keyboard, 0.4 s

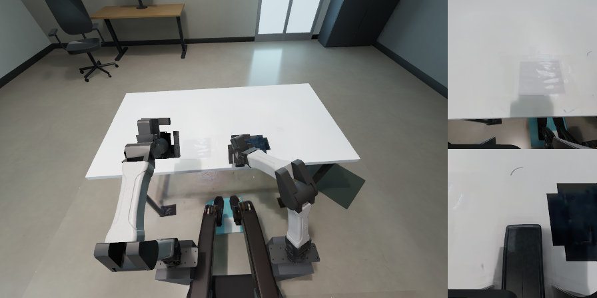R 70 796 567, -4 72 69, 100 -1 7, 74. L -240 572 447, -3 67 74, 100 1 4, 74. Camera 810, -2 78 63, 100 2 0

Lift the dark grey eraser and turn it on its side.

-
